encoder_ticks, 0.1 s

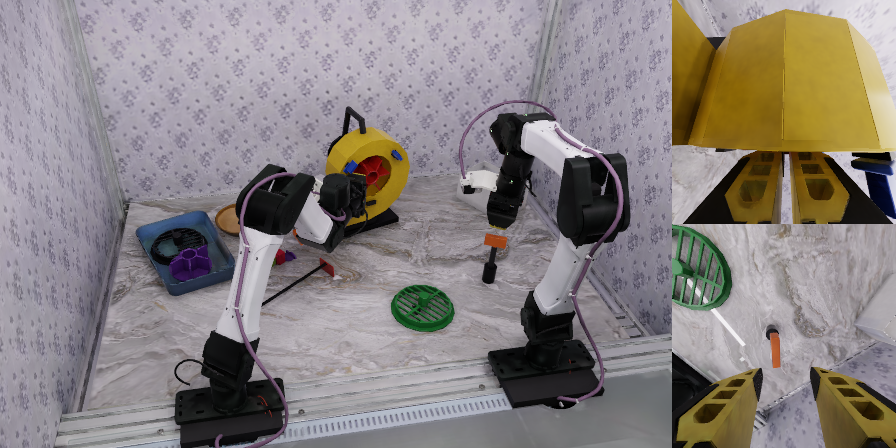R joints 0 80 72 -71 -1 -62, 274 -302 180, 21 0 -98, 86 -47 18, 46. L joints -39 123 65 57 -7 -91, 481 -34 173, 87 -50 -2, 2 -1 100, 4. Camera -735 226 941, 80 -13 -58, -16 -99 0
2048,2953,2869,1245,2037,1338,46,1604,3449,2787,2698,1966,1016,4

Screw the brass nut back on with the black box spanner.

2049,2963,2867,1238,2041,1338,46,1604,3449,2787,2698,1966,1016,0
